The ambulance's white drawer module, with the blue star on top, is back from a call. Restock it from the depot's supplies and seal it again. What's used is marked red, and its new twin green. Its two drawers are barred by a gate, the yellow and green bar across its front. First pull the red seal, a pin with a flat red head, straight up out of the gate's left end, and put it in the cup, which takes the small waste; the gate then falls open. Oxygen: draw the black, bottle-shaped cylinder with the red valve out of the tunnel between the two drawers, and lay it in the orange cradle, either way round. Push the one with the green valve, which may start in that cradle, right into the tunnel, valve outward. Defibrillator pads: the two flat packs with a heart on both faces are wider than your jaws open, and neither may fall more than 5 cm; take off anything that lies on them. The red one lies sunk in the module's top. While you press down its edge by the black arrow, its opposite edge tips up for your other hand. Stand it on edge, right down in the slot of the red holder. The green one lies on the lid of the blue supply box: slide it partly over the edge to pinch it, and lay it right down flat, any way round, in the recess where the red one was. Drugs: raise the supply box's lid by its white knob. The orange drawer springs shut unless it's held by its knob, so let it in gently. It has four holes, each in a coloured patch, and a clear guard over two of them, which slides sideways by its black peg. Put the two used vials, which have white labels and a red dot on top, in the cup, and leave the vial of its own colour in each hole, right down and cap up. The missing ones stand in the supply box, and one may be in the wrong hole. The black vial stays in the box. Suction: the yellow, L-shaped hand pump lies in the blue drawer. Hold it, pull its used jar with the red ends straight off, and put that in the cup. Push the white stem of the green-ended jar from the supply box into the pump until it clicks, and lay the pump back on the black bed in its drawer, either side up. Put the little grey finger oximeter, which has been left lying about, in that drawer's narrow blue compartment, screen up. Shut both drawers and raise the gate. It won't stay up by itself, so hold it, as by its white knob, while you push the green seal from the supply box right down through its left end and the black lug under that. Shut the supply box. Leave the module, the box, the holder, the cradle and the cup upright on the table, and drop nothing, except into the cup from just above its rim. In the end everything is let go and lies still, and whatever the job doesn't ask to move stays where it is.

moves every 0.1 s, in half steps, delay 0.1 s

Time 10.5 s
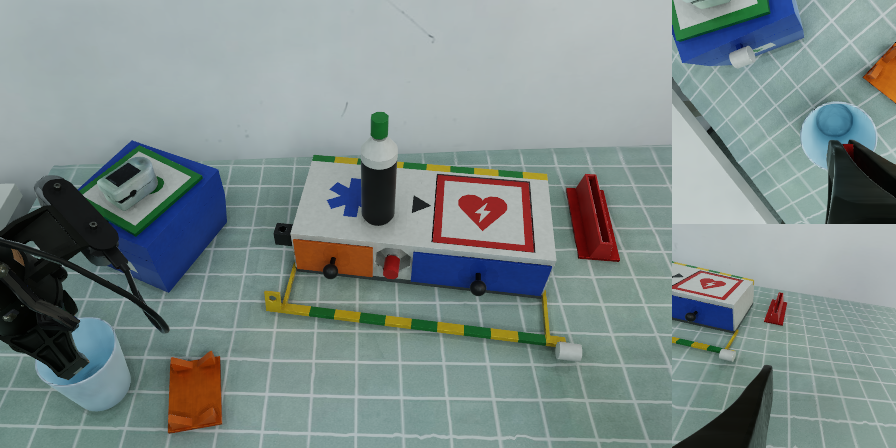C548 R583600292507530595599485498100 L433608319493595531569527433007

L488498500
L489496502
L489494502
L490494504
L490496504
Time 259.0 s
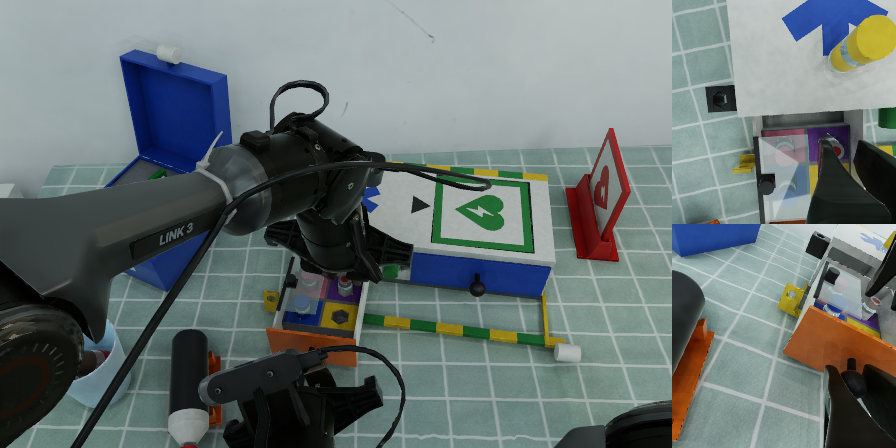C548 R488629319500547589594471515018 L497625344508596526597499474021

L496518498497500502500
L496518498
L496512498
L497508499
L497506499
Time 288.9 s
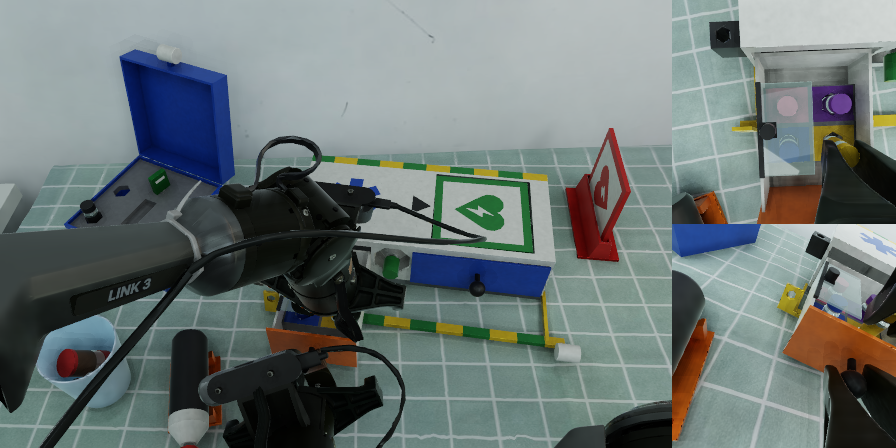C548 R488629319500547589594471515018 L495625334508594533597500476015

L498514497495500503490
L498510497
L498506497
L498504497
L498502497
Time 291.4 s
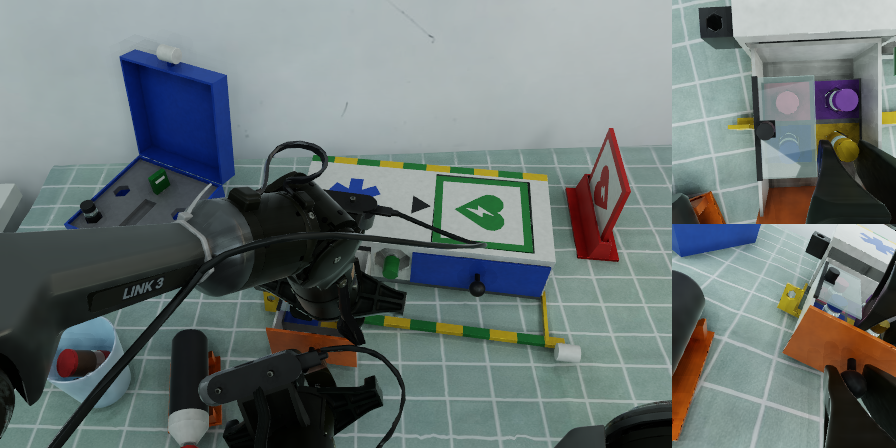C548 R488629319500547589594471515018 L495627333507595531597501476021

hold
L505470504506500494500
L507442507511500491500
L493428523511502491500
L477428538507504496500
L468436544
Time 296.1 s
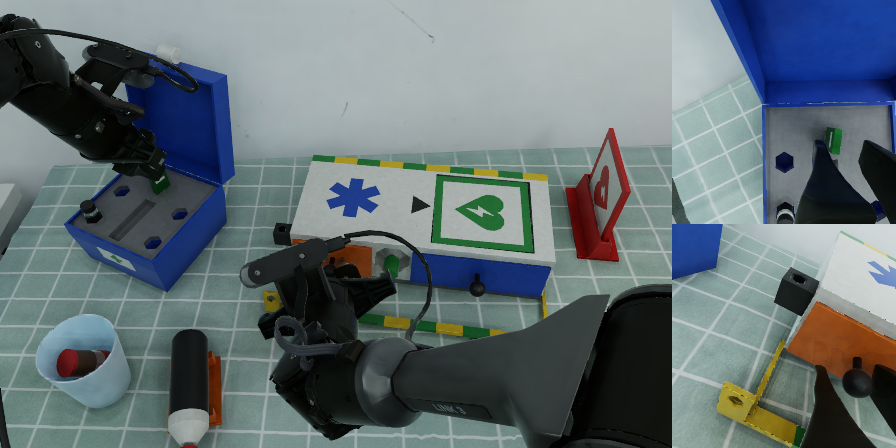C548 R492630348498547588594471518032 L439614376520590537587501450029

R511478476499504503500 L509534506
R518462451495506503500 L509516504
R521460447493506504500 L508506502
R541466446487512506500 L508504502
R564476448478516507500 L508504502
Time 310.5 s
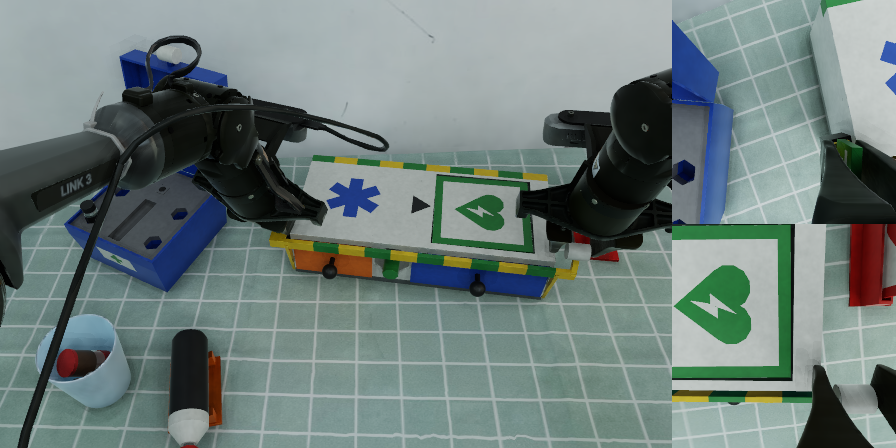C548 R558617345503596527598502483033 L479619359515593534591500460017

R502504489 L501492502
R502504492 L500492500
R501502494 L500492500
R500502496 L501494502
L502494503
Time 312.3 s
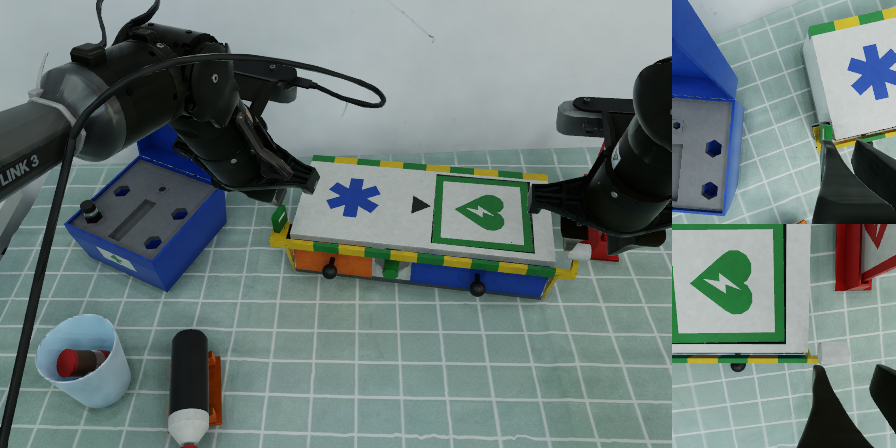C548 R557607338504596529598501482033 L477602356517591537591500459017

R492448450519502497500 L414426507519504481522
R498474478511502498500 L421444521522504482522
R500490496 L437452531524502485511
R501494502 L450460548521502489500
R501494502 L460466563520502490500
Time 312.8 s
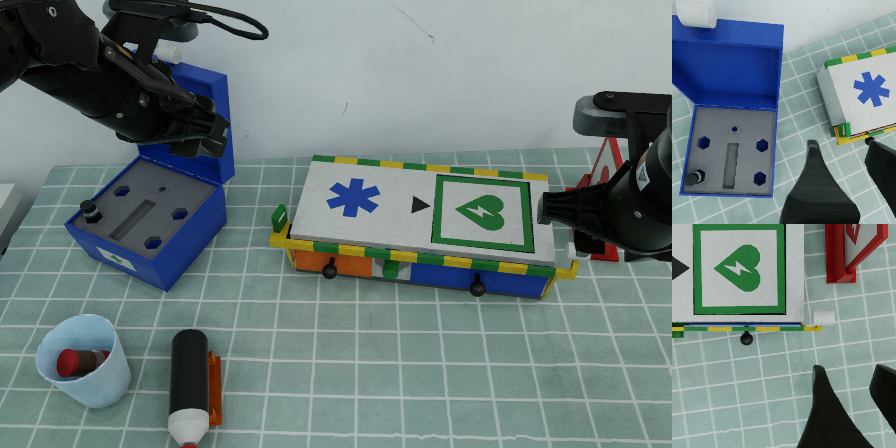C548 R556600330506593537598501482033 L461586360529581550590495456039

R501494502 L464468577520502490500
R501494502 L464478585519502493500
R500496500 L462484586517500494500
L463488580516500495500
L473494558512500497500
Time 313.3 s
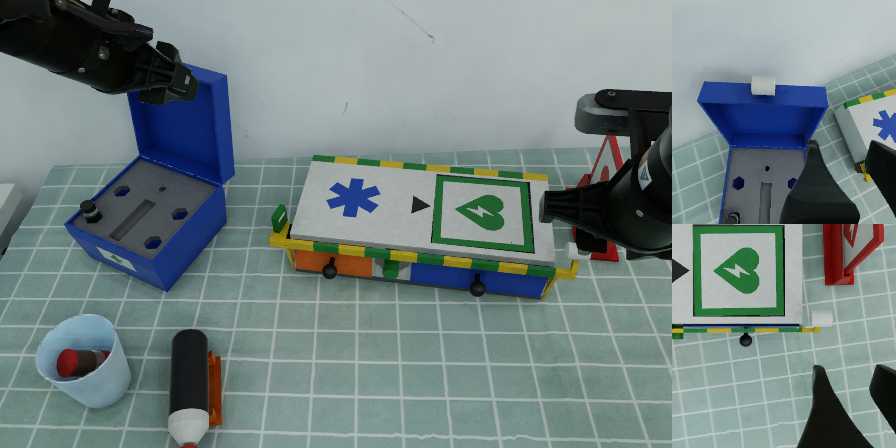C548 R556599330506592538598501482033 L455580374534573560589497454039

L473496548511500498500
L475498542508500497500
L473498540508500497500
L476500537508498497500
L479502530506498498500
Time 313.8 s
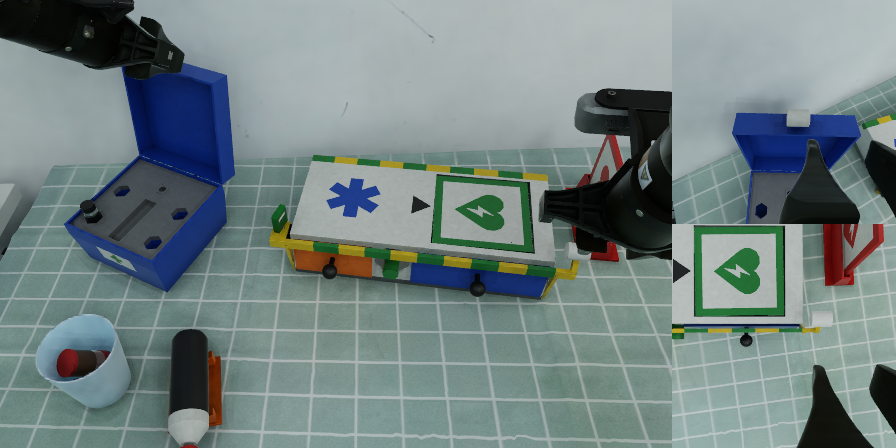C548 R556599330506592538598501482033 L450578383535567565588499453039

L482502528
L483502525503498498500
L483502522
L482504521503500498500
L484504520
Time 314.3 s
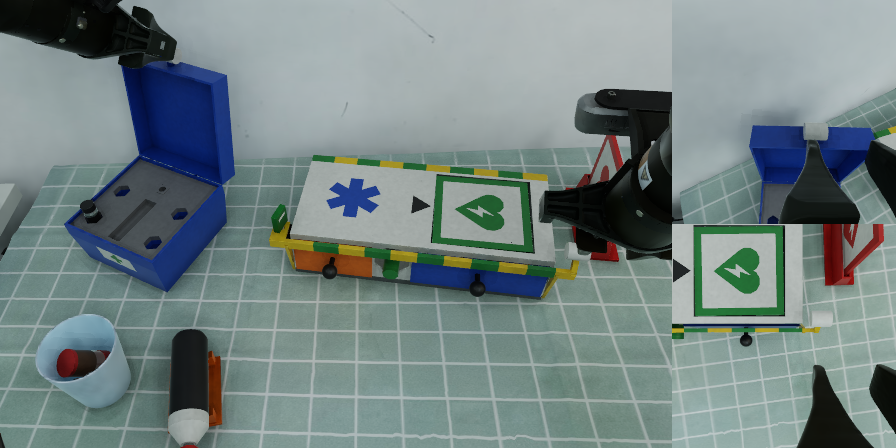C548 R556599330506592538598501482033 L448577386535565568589501454039

L488508515
L490508511
L493508507
L493508507
L494510506
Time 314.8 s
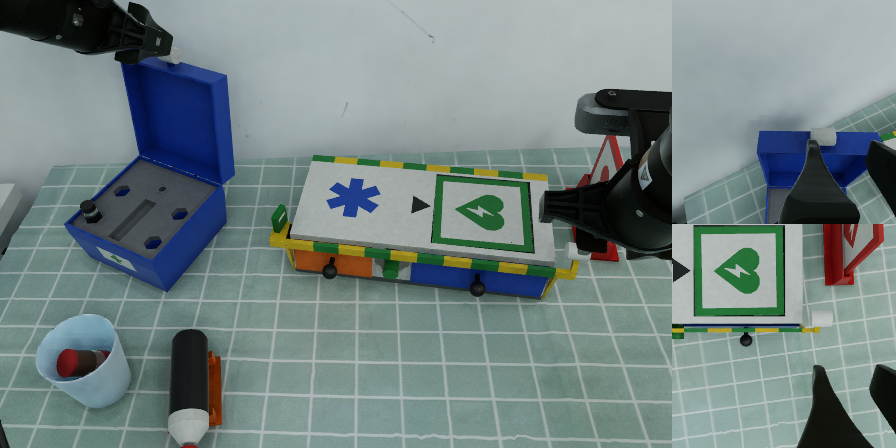C548 R556599330506592538598501482033 L447576388535564569588502453039

L494510506
L495510503
L497506502
hold
hold
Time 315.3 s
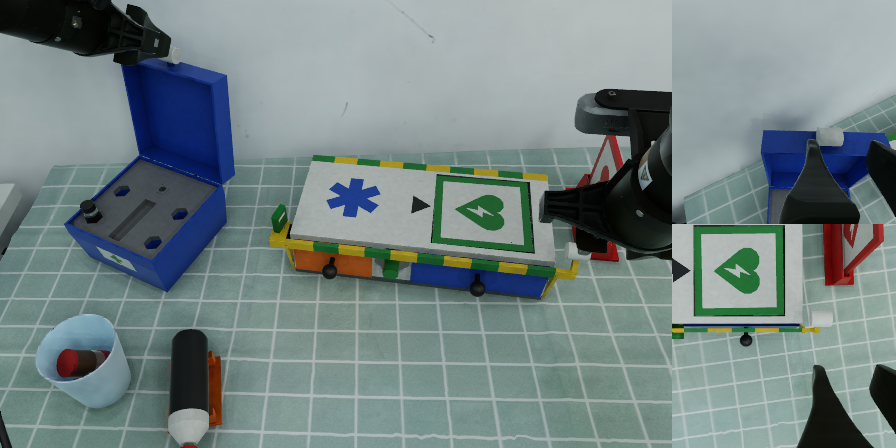C548 R556599330506592538598501482033 L446577389535564568589501454039

hold
hold
L508514509
L511524517
L516528521
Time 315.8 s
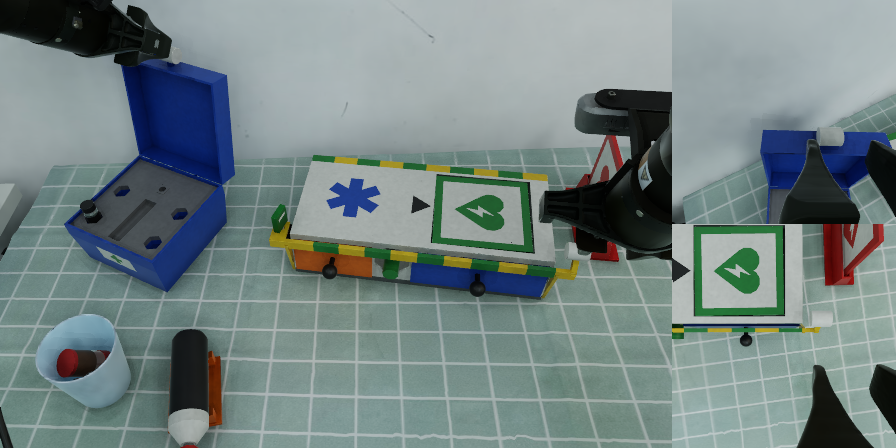C548 R556599330506592538598501482033 L446579389535565568589500454039

L512518519
L513512518
L513508518
L512508516
L512508516
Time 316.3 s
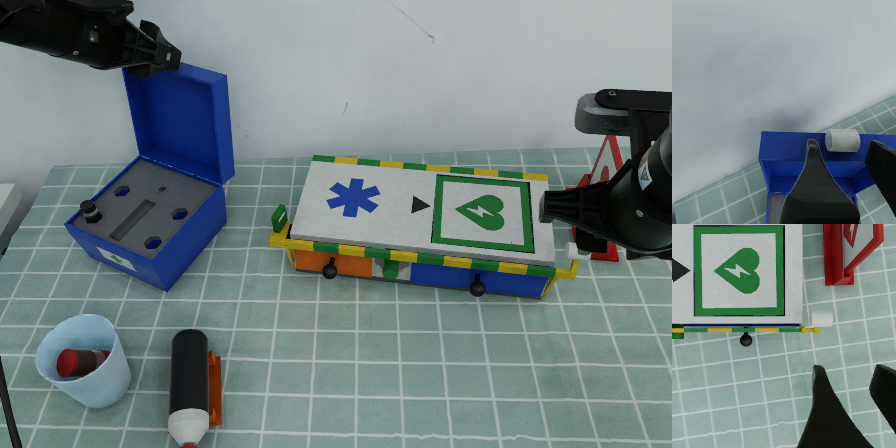C548 R556599330506592538598501482033 L447584392535566567589499454039

L512508516
L512508516
L511506514
L511502510
L510496508
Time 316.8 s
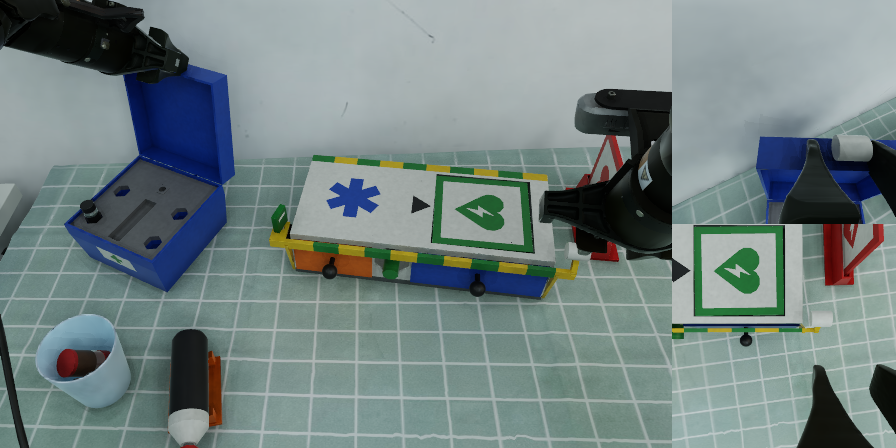C548 R556599330506592538598501482033 L448587394535566567589499454039

L509496506
L508496505
L508496505
L508496505
L507496503
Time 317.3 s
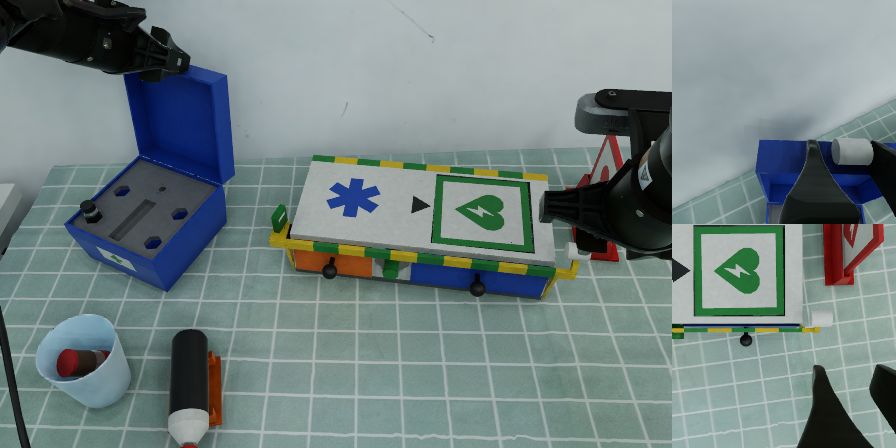C548 R556599330506592538598501482033 L448586394535565568589500454039

L504498502
hold
hold
L500500500500500500460
L500500500500500500460
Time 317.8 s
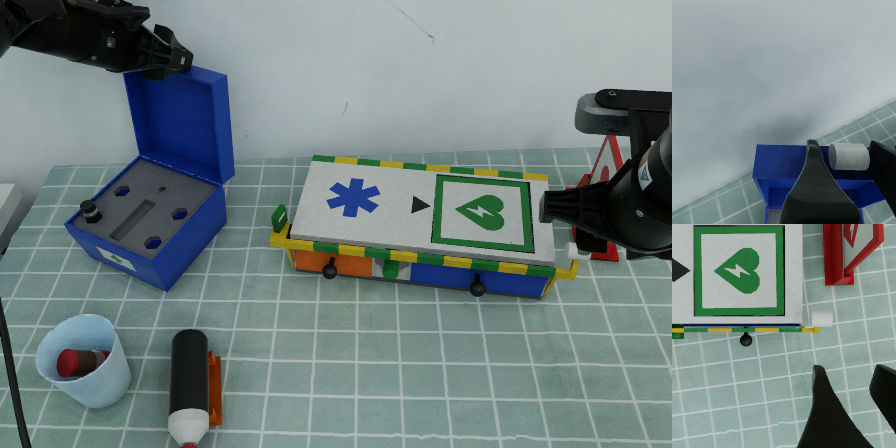C548 R556599330506592538598501482033 L449586395535564568589500454032

L500500500500500500476
L499500498500500500479
L499500498500500500479
L499500498500500500479
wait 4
L483496473495498503490
L469492447489498505490
L472492444487500506490
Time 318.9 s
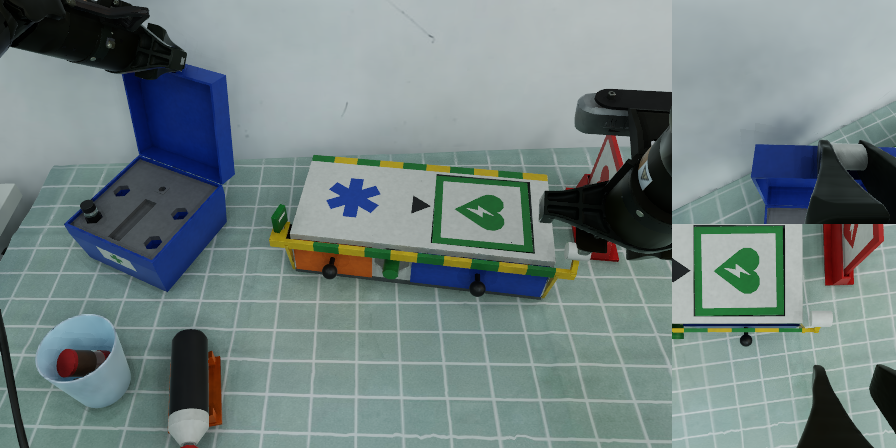C548 R556599330506592538598501482033 L448586393535565568589500454022

L468498435485502507490
L464504424484502508490
L468504435485502507490
L467514433484502508490
L464520428484502508490
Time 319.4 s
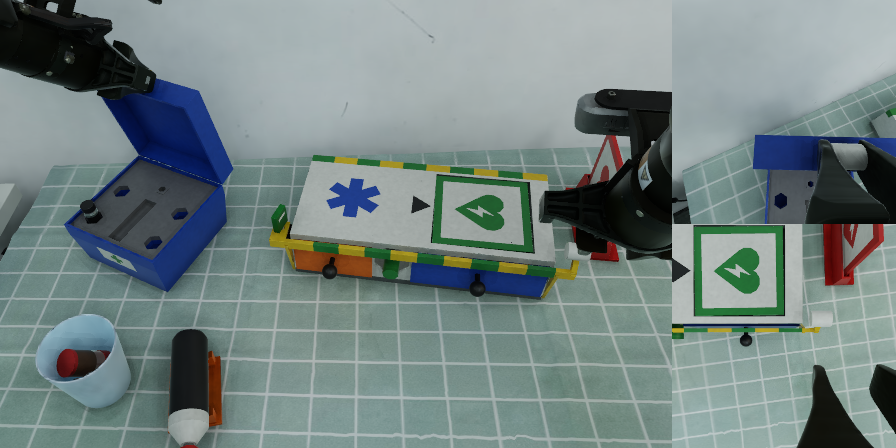C548 R556599330506592538598501482033 L442585381532571563589500454022

L469520437485500507490
L468530435484500508490
L466538431484502508490
L471534443485502507490
L471542443484502508490
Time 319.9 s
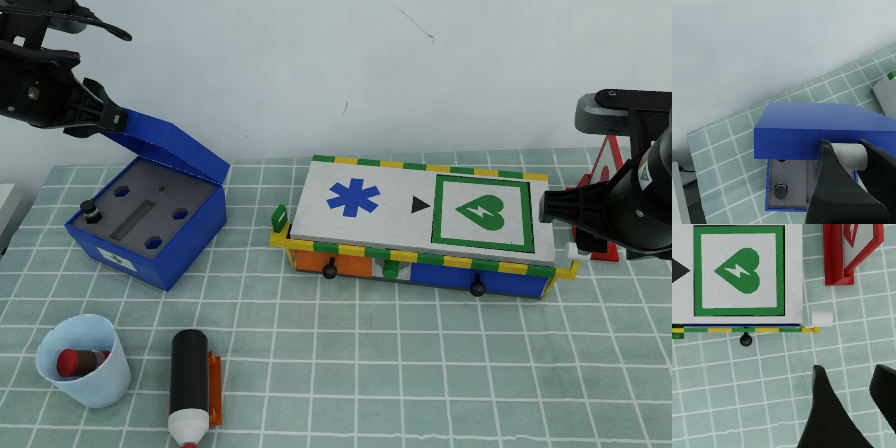C548 R556599330506592538598501482033 L436590370529577557589500455022

L470552441484502508490
L472546449485502507490
L475554452485502507490
L475562452484500508490
L480554461485500507490
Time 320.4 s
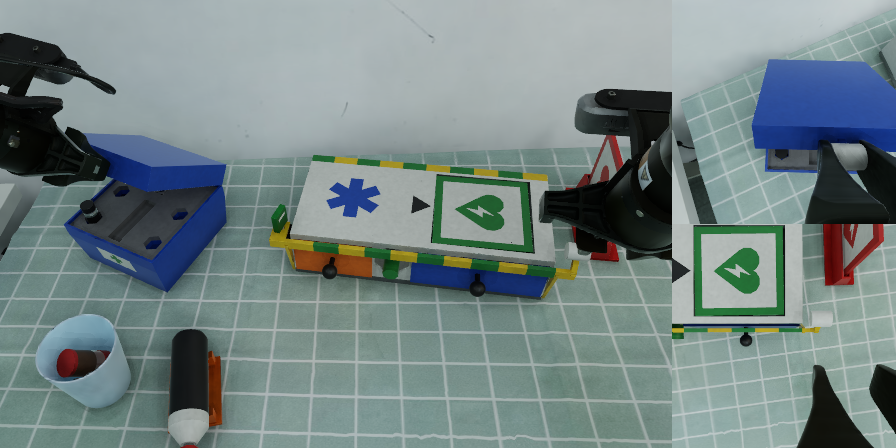C548 R556599330506592538598501482033 L431598360526582551589500454022

L483560466485500507490
L486560471487502506490
L487562475487502506490
L491546482489502505490
L493544485489502505490
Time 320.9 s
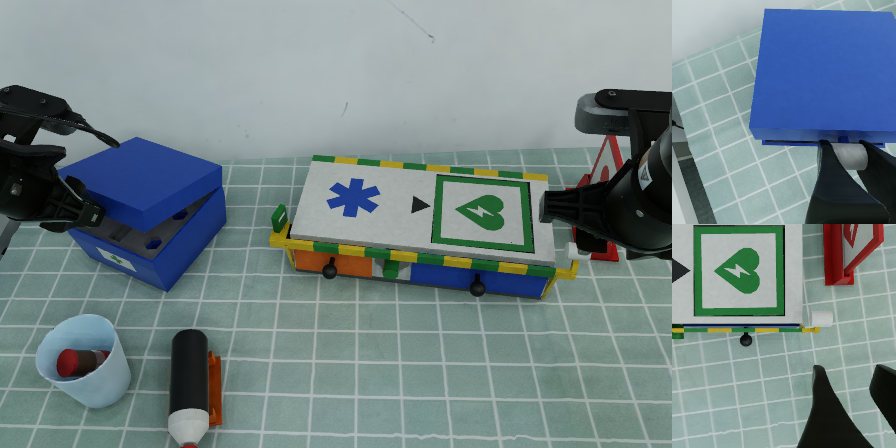C548 R556599330506592538598501482033 L428609354523587545589500454022

L495542489490502504490
L496542490490502504490
L497538492490502504490
L497534495492500503490
L497530495492500503490
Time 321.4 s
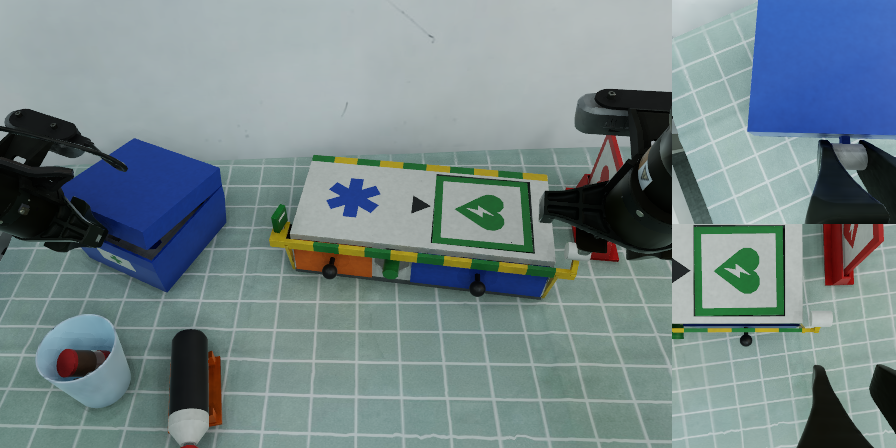C548 R556599330506592538598501482033 L427615352521589540589500454022

L500530496495500503490
L500528496494500502490
L500526496
L501518497
L501514497
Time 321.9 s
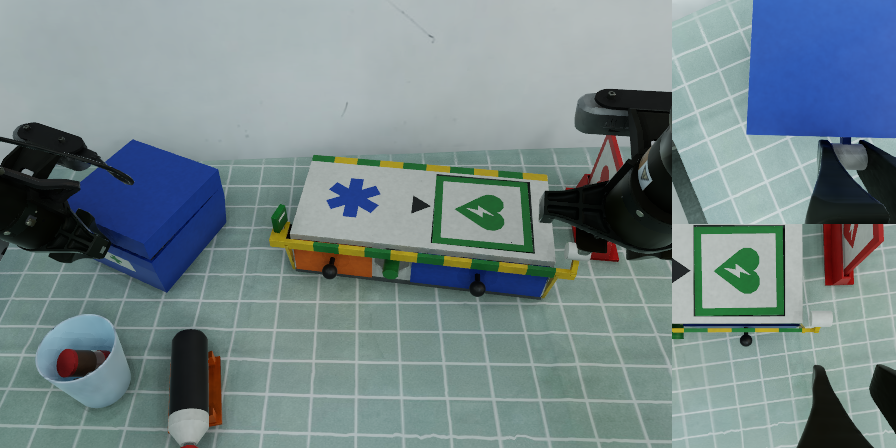C548 R556599330506592538598501482033 L427618352520590539589500454022

L502510499
L502510499
L502510499
L502510499
L502508499
L502504499
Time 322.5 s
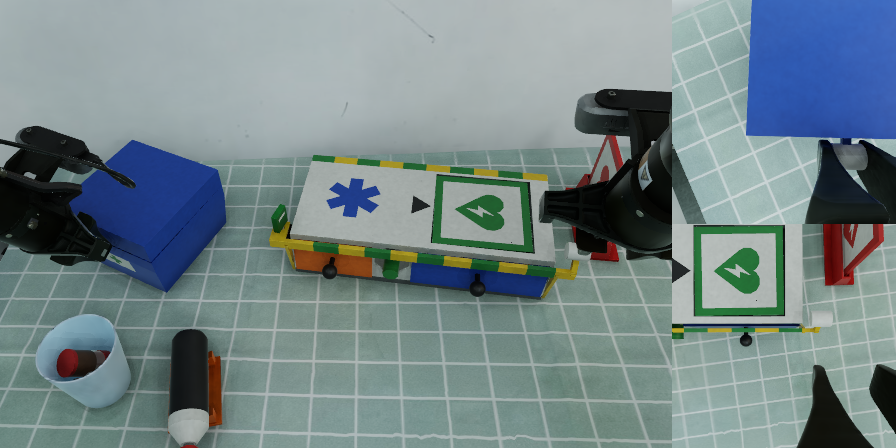C548 R556599330506592538598501482033 L427620352520590538589500454022

hold
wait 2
L502500499498500501515
L502500499498500501515
L502500499500500500511
hold
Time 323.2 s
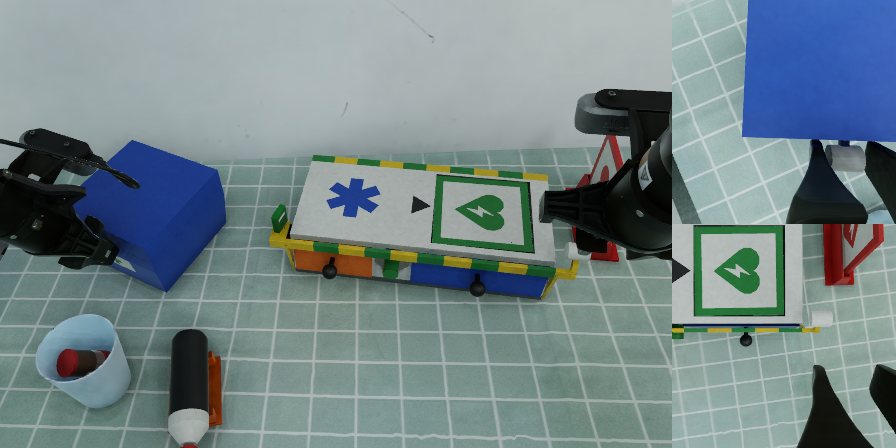C548 R556599330506592538598501482033 L427620352520591537589499455035

L496498500
L496498500
L497498499
hold
L494472490
L487444480
L487424456507500496500
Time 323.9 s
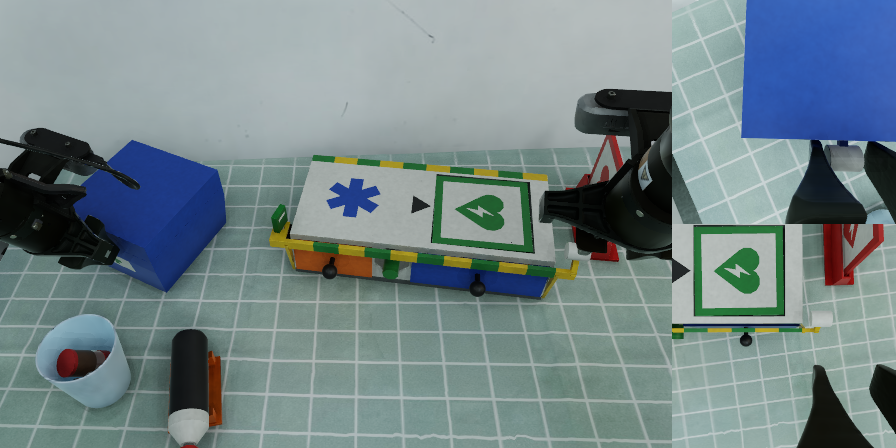C548 R556599330506592538598501482033 L427619351520591538589500454035

L487412438512500493500
L490416421517500489500
L495420413520500487500
L500448441512500490500
L502474470507500493500
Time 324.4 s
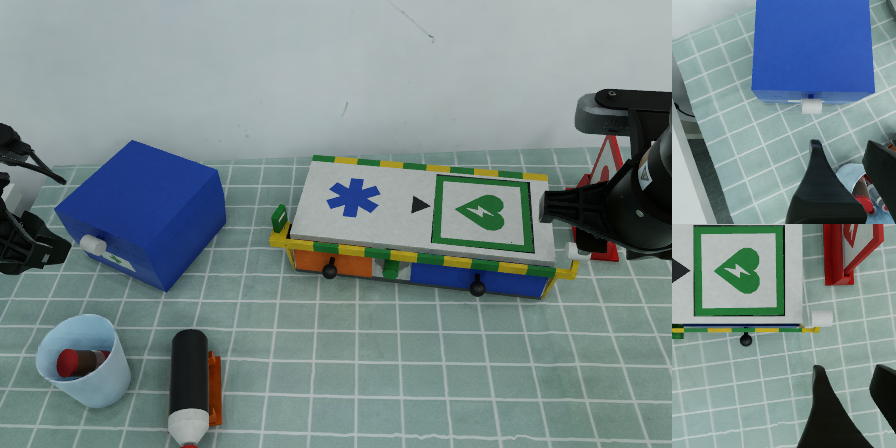C548 R556599330506592538598501482033 L424601337524585547588501453035

L502492489
L503498493
L504496495
L502496496
L502496496
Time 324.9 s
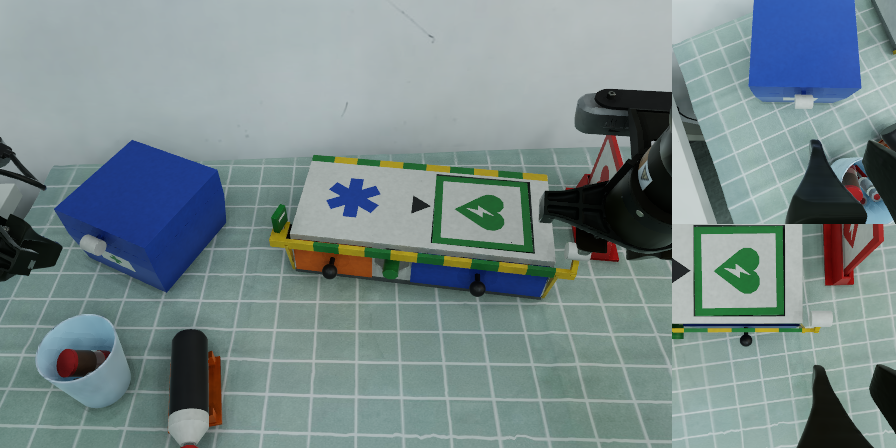C548 R556599330506592538598501482033 L424600336525584548588500453035

L502498496
hold
hold
hold
hold
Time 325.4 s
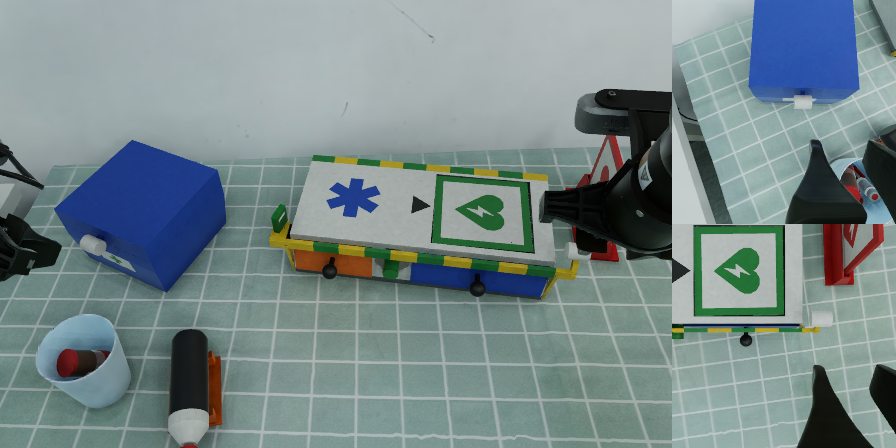C548 R556599330506592538598501482033 L424600336525584549589500454035

hold
hold
hold
hold
hold
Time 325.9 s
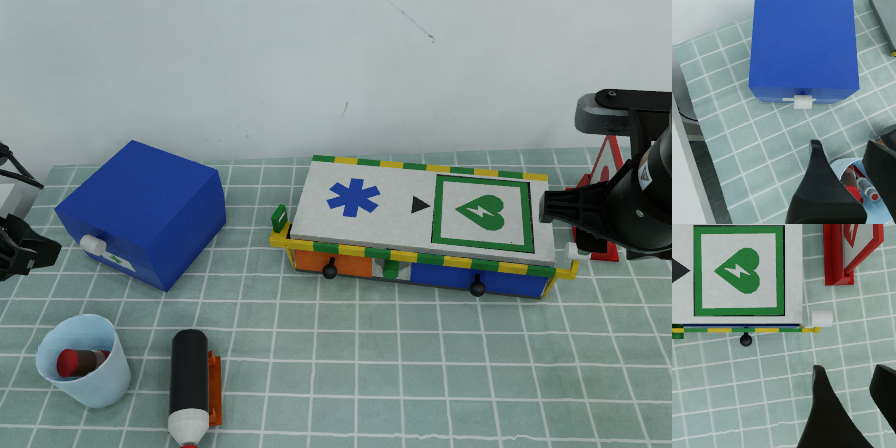C548 R556599330506592538598501482033 L424600336525584549589500454035

hold
hold
hold
hold
hold
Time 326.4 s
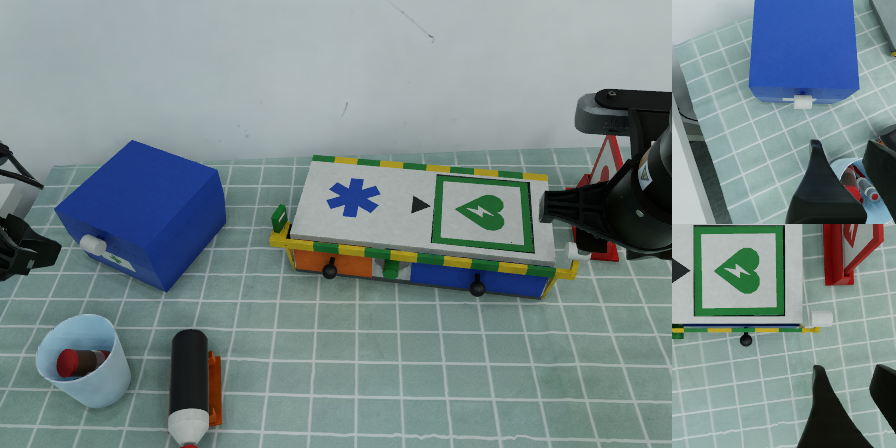C548 R556599330506592538598501482033 L424600336525584549589500454035

done
